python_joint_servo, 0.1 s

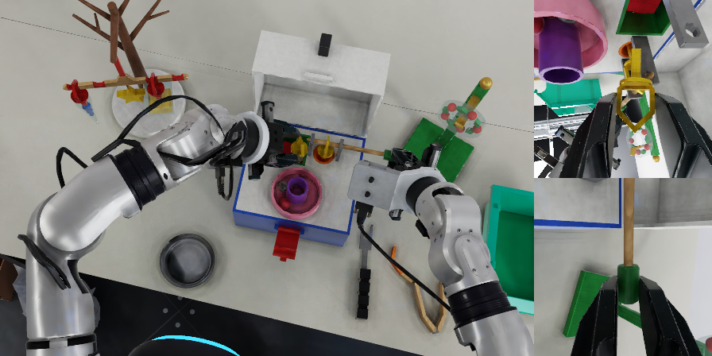R joints -71 -73 58 4 12 13 35, 395 -175 133, 66 30 -69, 73 -3 69, 13. L joints -109 37 -89 27 112 -31 38, 377 -37 158, 28 -60 -75, 96 23 18, 26. Camera 74 -52 946, 30 6 -95, 18 -98 0
right.servo_j([-1.239, -1.269, 1.010, 0.073, 0.218, 0.233, 0.607])
right.gripper.move(0.013)
left.servo_j([-1.908, 0.647, -1.561, 0.474, 1.952, -0.540, 0.667])
left.gripper.move(0.026)

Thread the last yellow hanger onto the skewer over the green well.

right.gripper.move(0.000)
left.servo_j([-1.899, 0.592, -1.620, 0.585, 1.962, -0.464, 0.695])
left.gripper.move(0.000)
